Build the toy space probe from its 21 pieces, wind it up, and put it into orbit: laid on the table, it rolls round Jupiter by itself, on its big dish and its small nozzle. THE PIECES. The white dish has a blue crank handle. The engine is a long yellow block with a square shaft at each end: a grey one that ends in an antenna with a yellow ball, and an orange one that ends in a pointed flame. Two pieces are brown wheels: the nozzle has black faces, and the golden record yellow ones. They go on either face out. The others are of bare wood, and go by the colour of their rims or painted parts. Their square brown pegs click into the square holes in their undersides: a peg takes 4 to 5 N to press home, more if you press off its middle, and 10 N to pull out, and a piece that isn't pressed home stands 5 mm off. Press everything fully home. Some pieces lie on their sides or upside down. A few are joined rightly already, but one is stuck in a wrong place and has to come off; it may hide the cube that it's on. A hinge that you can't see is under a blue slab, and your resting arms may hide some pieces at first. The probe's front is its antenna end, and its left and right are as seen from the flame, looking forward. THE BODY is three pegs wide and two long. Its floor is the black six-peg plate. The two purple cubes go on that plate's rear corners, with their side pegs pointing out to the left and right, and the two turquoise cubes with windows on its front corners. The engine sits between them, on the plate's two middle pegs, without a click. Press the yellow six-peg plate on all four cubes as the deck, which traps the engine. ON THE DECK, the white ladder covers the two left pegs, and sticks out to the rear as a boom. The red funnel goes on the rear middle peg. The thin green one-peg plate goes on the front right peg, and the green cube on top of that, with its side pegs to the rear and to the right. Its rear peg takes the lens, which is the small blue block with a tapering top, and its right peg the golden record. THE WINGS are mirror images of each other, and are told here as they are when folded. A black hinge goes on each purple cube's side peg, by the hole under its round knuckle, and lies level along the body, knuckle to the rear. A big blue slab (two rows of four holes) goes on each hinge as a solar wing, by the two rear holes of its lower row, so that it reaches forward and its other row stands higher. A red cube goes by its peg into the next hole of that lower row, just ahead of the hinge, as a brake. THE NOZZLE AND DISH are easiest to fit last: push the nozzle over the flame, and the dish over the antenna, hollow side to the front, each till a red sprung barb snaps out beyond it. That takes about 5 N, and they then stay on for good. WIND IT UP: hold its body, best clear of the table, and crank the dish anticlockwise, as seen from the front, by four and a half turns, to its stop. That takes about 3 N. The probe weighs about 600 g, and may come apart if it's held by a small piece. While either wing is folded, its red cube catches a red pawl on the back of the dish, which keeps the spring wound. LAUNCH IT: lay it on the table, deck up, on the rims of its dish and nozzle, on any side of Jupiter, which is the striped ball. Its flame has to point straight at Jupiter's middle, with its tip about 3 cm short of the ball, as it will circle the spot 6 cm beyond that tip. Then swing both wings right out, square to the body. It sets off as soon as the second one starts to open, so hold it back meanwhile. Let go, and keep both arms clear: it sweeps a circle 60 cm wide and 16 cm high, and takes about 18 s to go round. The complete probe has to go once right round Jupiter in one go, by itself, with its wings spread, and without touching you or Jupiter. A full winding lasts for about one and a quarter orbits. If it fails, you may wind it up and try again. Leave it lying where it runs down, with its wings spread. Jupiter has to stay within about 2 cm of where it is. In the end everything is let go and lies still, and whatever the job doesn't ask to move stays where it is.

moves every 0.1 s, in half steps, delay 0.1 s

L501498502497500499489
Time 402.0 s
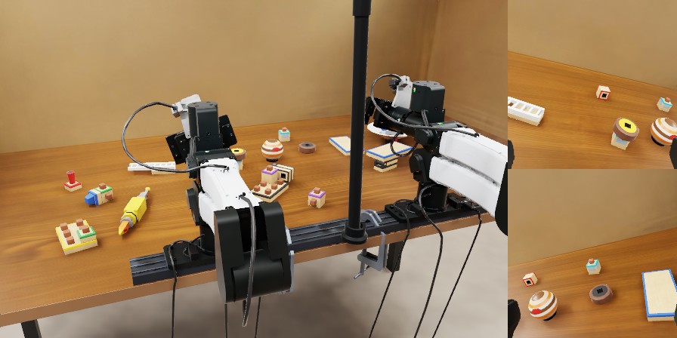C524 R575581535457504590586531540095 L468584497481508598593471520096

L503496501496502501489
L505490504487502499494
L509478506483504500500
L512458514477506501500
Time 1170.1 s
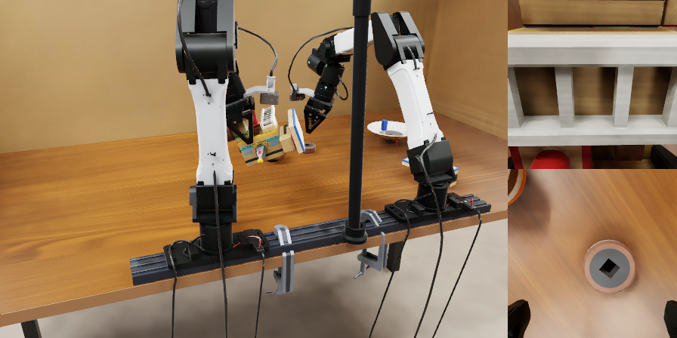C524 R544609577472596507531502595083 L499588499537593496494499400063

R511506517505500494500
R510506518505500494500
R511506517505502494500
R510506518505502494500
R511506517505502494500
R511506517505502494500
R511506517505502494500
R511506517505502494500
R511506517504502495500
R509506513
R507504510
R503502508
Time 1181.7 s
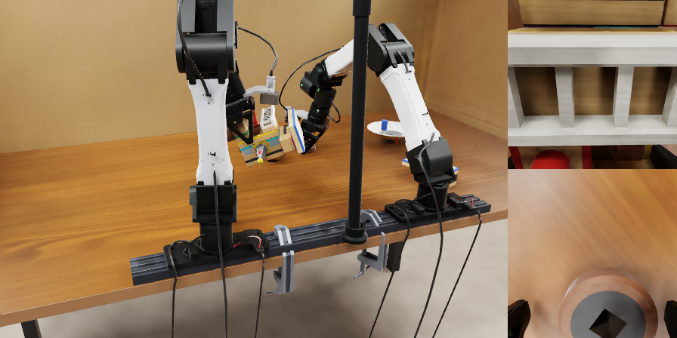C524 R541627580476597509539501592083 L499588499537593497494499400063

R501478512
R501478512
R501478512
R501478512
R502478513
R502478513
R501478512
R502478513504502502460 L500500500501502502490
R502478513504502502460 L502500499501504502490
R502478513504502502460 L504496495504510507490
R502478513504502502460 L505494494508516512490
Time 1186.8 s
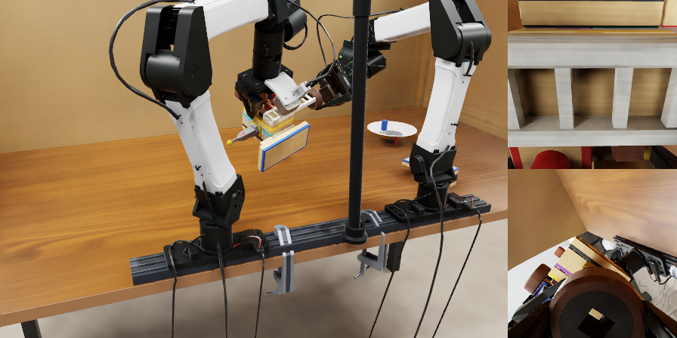C524 R535570516417541462553580471051 L505569491494592539424521439063

R490500478479502505490 L495498503
R487504477481500504490 L495498503
R488506479483498504490 L497498502
R489508481485498503490
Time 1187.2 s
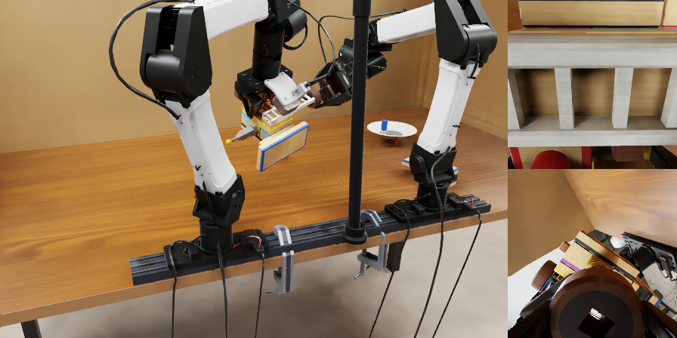C524 R534568514416538462551579466051 L505569492493592539424520439063

R490508485488498503490
R494508487489498502490
R495510489489498502490
R496510491491498501490
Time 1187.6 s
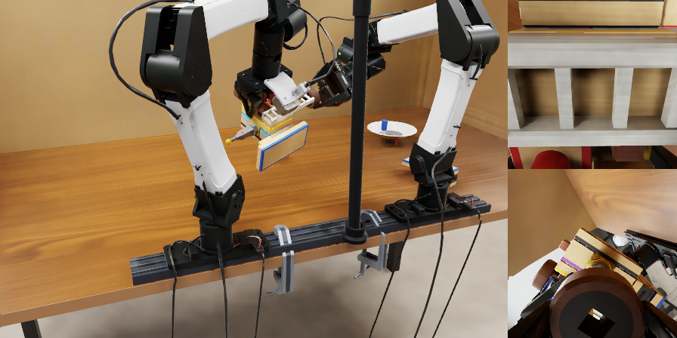C524 R533568513415537461551578464051 L505569492492591540424520439063

R496510491492498503490
R496510491492496503490
R496510491492496503490
R496510491492496503490
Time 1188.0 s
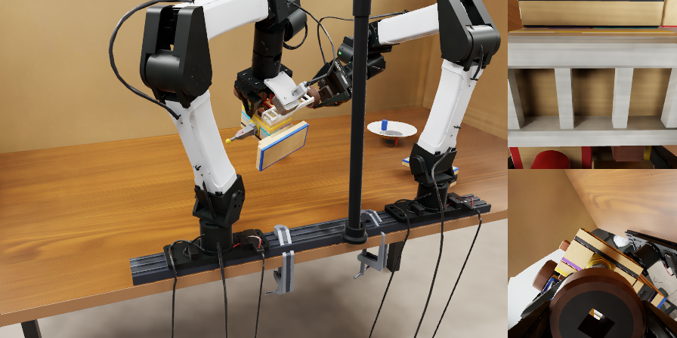C524 R533568513415537462551578464051 L505569492492591540423520439063

R496512491492496503490
R496512491492496503490
R496510491492496503490
R496512491492496503490
R496512491492496503490
R496512491492496503490
R494512487492496503490
R490512485491496501490
R489508483493496500490
R486506483493496500490
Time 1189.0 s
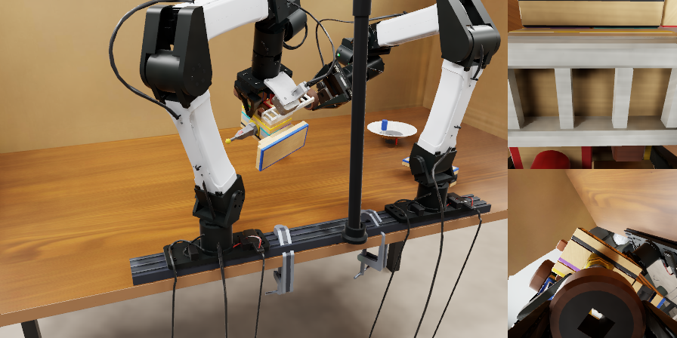C524 R532569512416536460551578464051 L505569492492591540423520439063

R488506482492498498490
R489508483492498498490
R493508486491498497490
R495510489493498497490
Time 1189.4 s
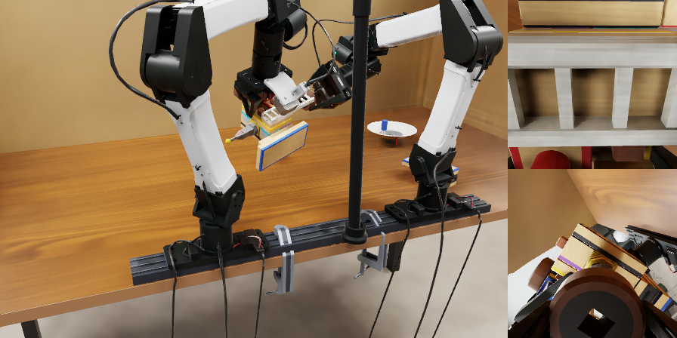C524 R530568510416536459551578464051 L505569492492591540423520439063

R496510493
R498510497
R499512496
R499510496
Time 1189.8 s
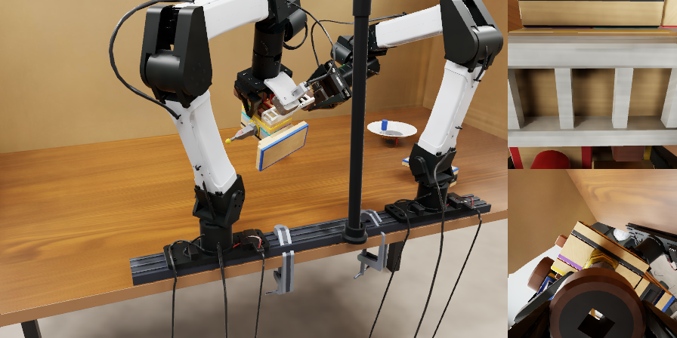C524 R530568509416536458552577463051 L505569492492591540423520439063

R501510497
R501510497
R499510498
R499510498
R499510498
R501510497
R501510497
R499510498
R499510498
R501512497498500497490
R499512496
R499514496
R499514496499500496490
R499512496
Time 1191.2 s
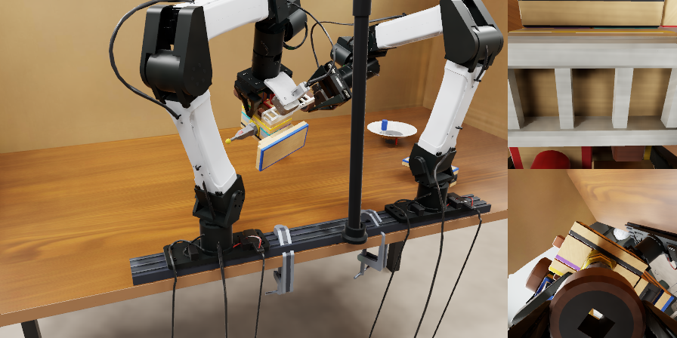C524 R530569509417536458552576462051 L505569492492591540423520439063

R497512495
R495512496501498497490
R494514495
R491514494
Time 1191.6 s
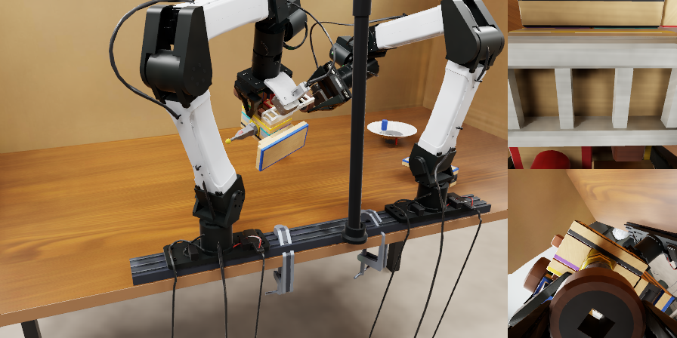C524 R529569508417536458552577463051 L505569492492591540423520439063

R490516492
R490516490497500495490
R490514490497502495490
R492514491498502494490
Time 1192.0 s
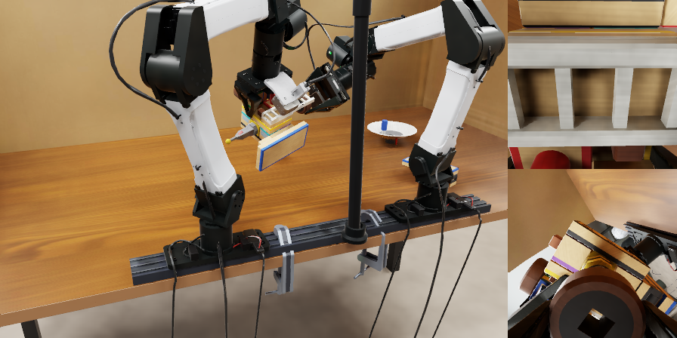C524 R527570507417536457552577464051 L505569492492591540423520439063

R494512492496502493490
R497512495497502495490
R498510497
R501510497
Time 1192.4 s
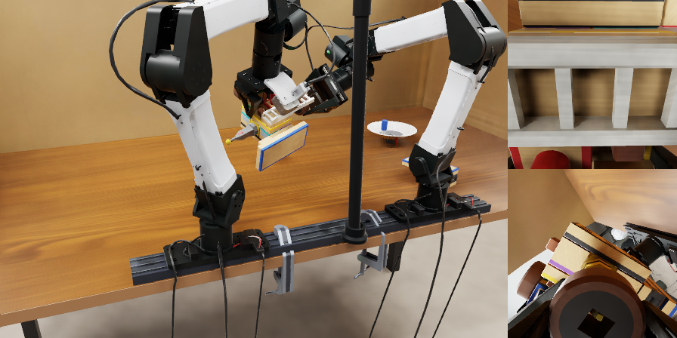C524 R526570506417537458553576463051 L505569492492591540423520439063

R501510497
R501508497
R499508498
R499508498
R499508498
R499508498
R499508498
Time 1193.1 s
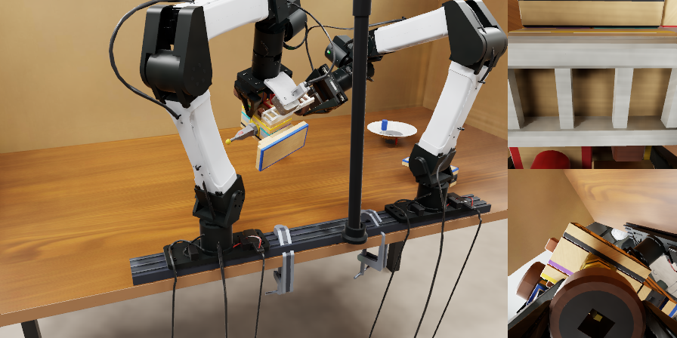C524 R526571506417537458553576463051 L505569492492591540423520439063

R502508499
R500506500
R500504500
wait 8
R495504496
R490504490498500501490
